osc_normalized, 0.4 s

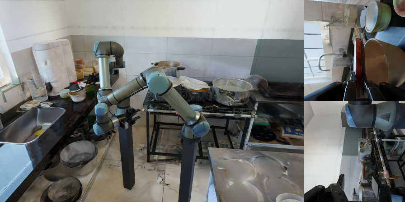R -196 32 235, 91 -42 0, 0 0 -100, 53. L 139 863 198, -88 41 -24, 22 -11 -97, 11. Camera -1238 -620 947, 79 42 -45, 46 -89 0

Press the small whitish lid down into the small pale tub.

[0.000, 0.000, 0.000, 0.000, 0.000, 0.000, -0.19, -0.057, 0.017, -0.181, 0.065, 0.118, -0.005, 0.99]
